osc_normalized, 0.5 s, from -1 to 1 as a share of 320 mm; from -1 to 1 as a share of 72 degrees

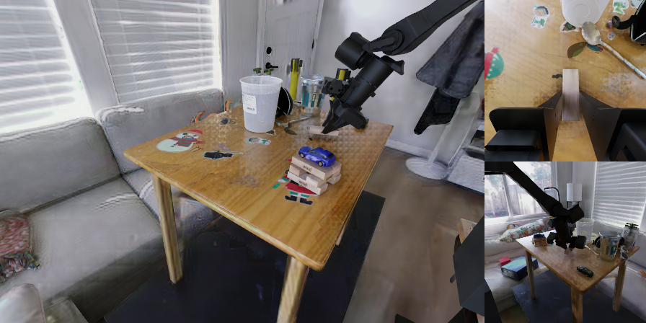R 434 -84 26, 46 17 -87, 37 -93 2, 22. Camera 306 515 264, 48 -71 -52, -83 -56 0

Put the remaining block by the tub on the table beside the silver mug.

[-0.017, -0.063, 0.105, -0.004, -0.002, 0.055, 0.61]
